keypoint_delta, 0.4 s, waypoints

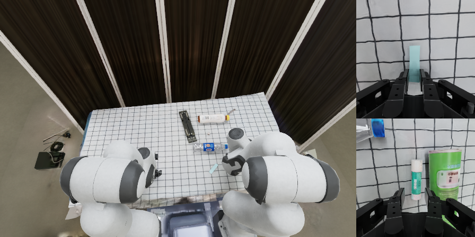R 331 1079 434, 26 97 0, 97 -26 0, 35. L -186 1130 351, 0 100 -2, 100 0 -1, 18. Camera 1159, -2 82 57, 100 3 0

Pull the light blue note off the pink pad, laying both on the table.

R500500500496501500504499500 L500501497482500501517500500
